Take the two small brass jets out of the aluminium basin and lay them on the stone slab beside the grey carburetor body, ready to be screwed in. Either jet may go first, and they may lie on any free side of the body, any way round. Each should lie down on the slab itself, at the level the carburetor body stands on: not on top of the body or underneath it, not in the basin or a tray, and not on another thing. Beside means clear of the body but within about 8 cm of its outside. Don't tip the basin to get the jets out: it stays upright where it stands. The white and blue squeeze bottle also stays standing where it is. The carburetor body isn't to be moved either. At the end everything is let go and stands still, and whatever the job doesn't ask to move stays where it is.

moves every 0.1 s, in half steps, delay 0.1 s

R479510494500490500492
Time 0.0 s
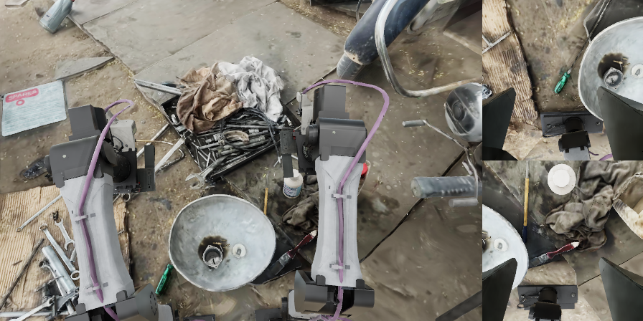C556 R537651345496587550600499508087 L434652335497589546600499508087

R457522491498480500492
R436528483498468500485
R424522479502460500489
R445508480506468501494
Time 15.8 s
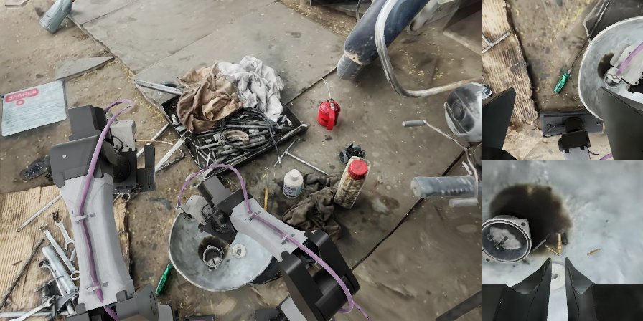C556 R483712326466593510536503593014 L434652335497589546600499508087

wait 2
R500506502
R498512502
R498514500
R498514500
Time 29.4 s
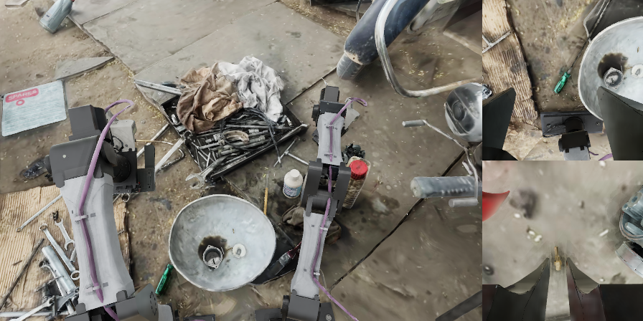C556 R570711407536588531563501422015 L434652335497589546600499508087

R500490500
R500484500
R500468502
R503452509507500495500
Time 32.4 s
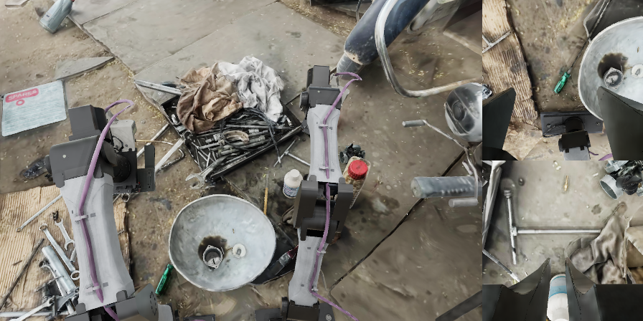C556 R553677391531585543582499442015 L434652335497589546600499508087

R431494454492476511500
R433496454492476511500
R430502445490476510500
R418504435488472510500
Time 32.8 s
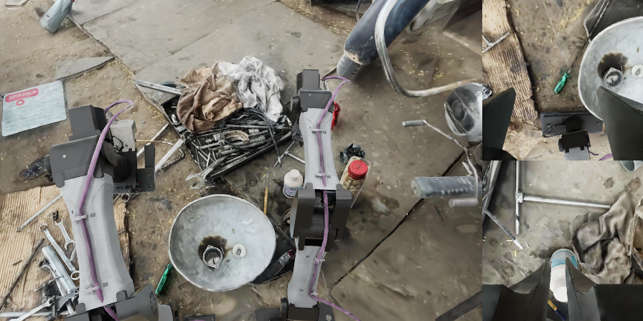C556 R544676383524588541587499451015 L434652335497589546600499508087

R432500448490476508500
R434498448493476507500
R433502444495476507500
R422506434493474507500
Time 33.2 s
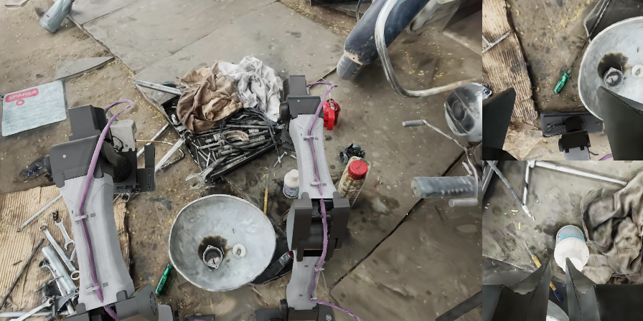C556 R535676376518590539592499460015 L434652335497589546600499508087

R437502451497478508500
R439500451497478506500
R434504446495478505500
R421506438495474505500
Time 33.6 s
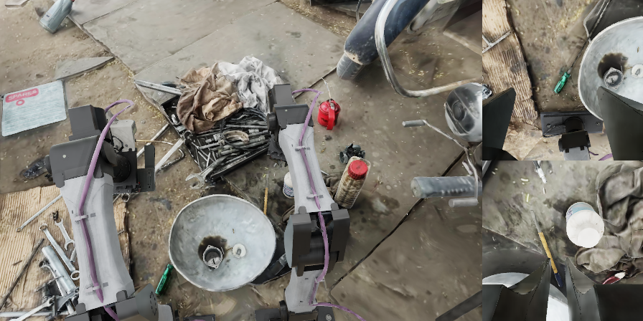C556 R526676368513591539595499470015 L434652335497589546600499508087

R440504449497480506500
R444506448495480505500
R439510443495480505500
R426514435493476505500
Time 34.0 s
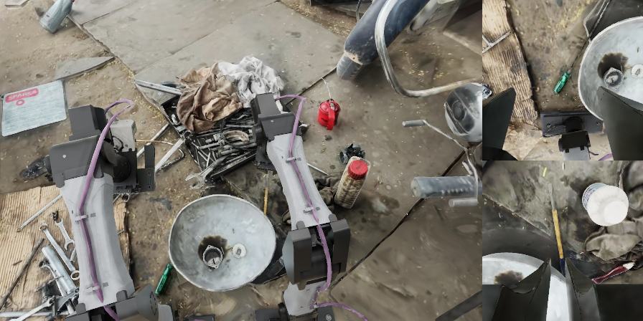C556 R516675360509591539598499481015 L434652335497589546600499508087

R442512447495482505500
R446520450495484505500
R444532446493482505500
R434540438493478503500
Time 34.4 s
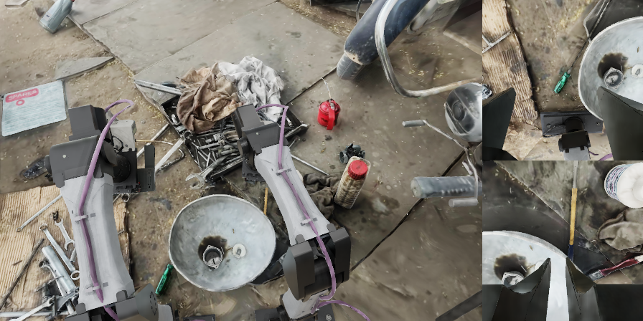C556 R507677353505592539600499492015 L434652335497589546600499508087

R449532453495484503500
R457542456495486503500
R460556461495484503500
R456570450491480503500
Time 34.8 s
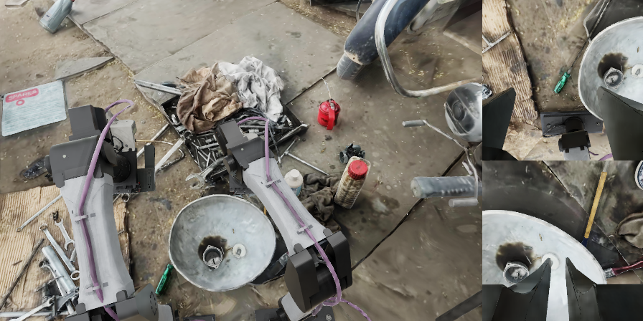C556 R499682346500592538600499502015 L434652335497589546600499508087

R468554460492484501500
R474558463491484503500
R475566471495482503500
R477578466491480503500
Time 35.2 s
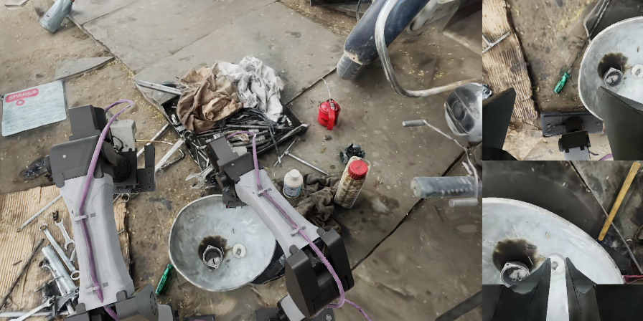C556 R494692343498593537600498509015 L434652335497589546600499508087

R482568464490480500500
R485556469492484501500
R486550475493488503500
R488548476493490503500
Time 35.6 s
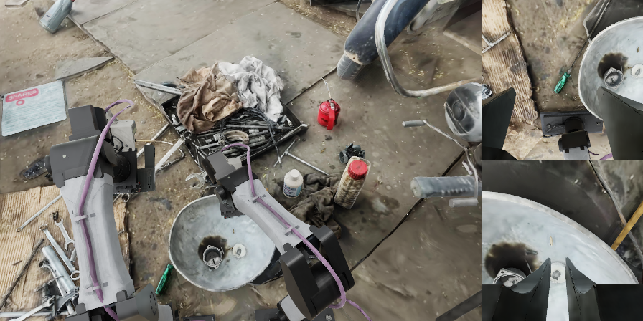C556 R492701340496593536599498516015 L434652335497589546600499508087

R490542476492492501500
R490538476492492501500
R492536478492492501500
R494538479492494501500
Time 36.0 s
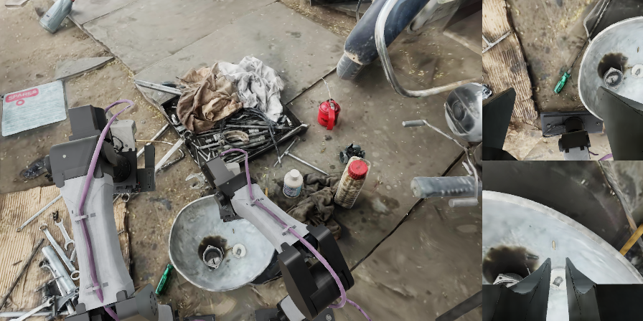C556 R491705340495593536598499517015 L434652335497589546600499508087

R494538479492494501500
R492540476492494501500
R494536477490494500500
R496530477490494498500
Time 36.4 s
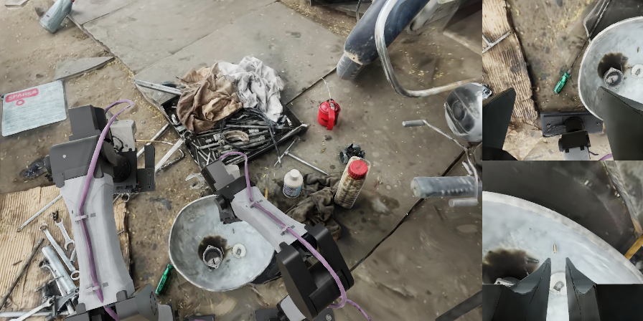C556 R491707339494593537598499518015 L434652335497589546600499508087

R495526481490494500500
R495526481490494500500
R495526481490494500500
R495526481490496500500
R497520483492496499500
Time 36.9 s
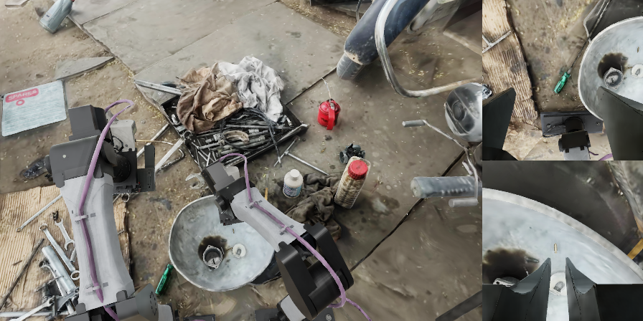C556 R490709338494593535598499519015 L434652335497589546600499508087

R496512489
R497504495
hold
hold
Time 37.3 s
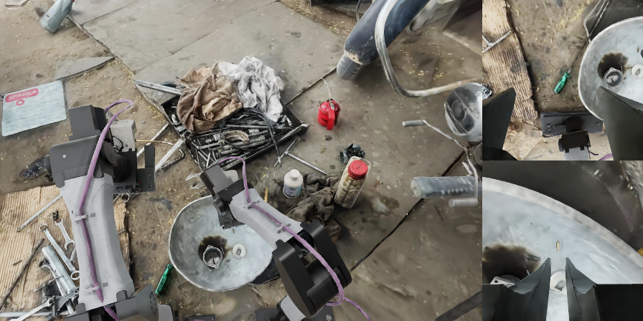C556 R490710337493594533598500520015 L434652335497589546600499508087

hold
R500506500
R500512500
R500514498
R502516498
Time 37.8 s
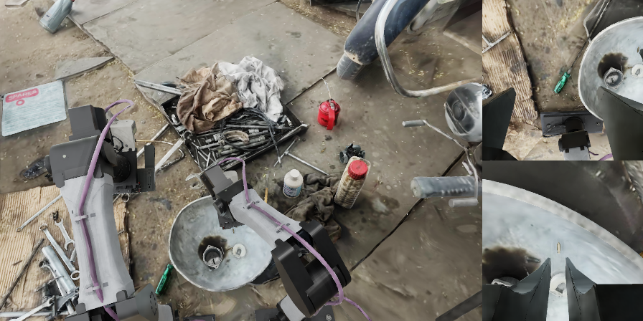C556 R490712337493594533598500520015 L434652335497589546600499508087

R500516500
R500514500
R502514498
R502514498
